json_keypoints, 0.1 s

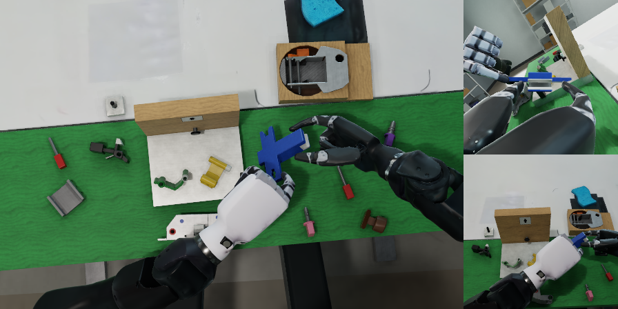R 465 -102 104, -10 99 -6, 85 5 -53, 51, tips 6 87 175, 8 156 188, -6 94 121, -25 98 124, -43 98 120. L 402 -57 120, 55 -29 -78, 31 -80 52, 25, tips 4 115 163, 5 165 168, 14 113 108, 34 116 106, 51 119 104. Camera 306 23 1218, 13 -1 -99, -5 -100 0
{"right": {"points": [477.1, -220.8, 111.2, 435.0, -103.5, 122.5, 495.3, -99.8, 84.9], "thumb": [6.5, 87.0, 174.8], "index": [7.8, 155.7, 187.9], "middle": [-6.4, 94.3, 120.6], "ring": [-24.6, 97.7, 123.8], "little": [-42.9, 98.4, 119.9]}, "left": {"points": [336.3, -22.0, 214.1, 409.0, -75.3, 131.8, 395.2, -39.4, 108.6], "thumb": [4.3, 115.0, 163.2], "index": [5.2, 165.0, 167.7], "middle": [13.9, 112.7, 108.3], "ring": [34.5, 115.7, 106.2], "little": [51.2, 119.4, 104.3]}}

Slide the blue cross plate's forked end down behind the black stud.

{"right": {"points": [477.1, -220.8, 111.2, 436.7, -103.4, 121.5, 493.7, -99.9, 85.9], "thumb": [6.5, 86.9, 174.8], "index": [7.8, 155.8, 187.9]}, "left": {"points": [336.3, -22.1, 214.1, 405.0, -65.5, 125.2, 398.8, -49.5, 114.9], "thumb": [4.3, 114.9, 163.3], "index": [5.2, 164.8, 167.7]}}
